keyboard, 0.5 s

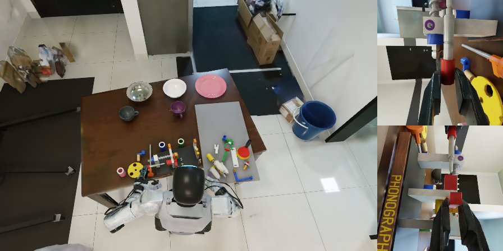R -52 1140 413, -89 1 46, -1 -100 0, 12. L -225 1140 410, 17 16 97, 3 98 -17, 17. Camera 1235, 0 86 51, 100 0 0

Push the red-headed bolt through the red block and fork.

R> x12 L> d19 f1 w2 x13
